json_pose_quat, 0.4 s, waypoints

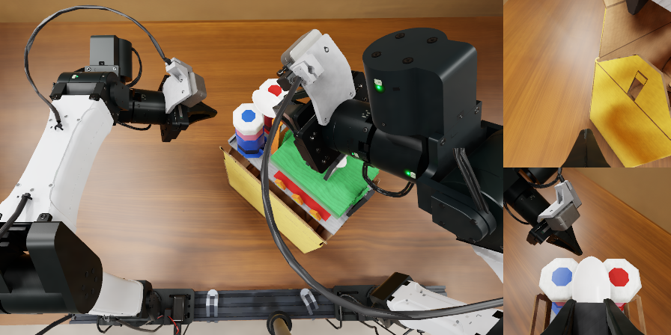R 264 -21 412, 57 57 -60, 72 -70 2, 20. L 354 101 225, 15 -85 -50, -98 -19 2, 0. Camera 61 29 791, 31 -1 -95, -2 -100 0
{"right": {"position": [0.264, -0.021, 0.412], "rotation": [0.167, -0.822, -0.350, -0.416], "gripper": 0.020}, "left": {"position": [0.354, 0.101, 0.225], "rotation": [0.326, 0.672, -0.547, 0.378], "gripper": 0.000}}

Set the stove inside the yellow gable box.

{"right": {"position": [0.261, -0.024, 0.406], "rotation": [0.170, -0.821, -0.343, -0.424], "gripper": 0.008}, "left": {"rotation": [0.327, 0.671, -0.547, 0.379]}}
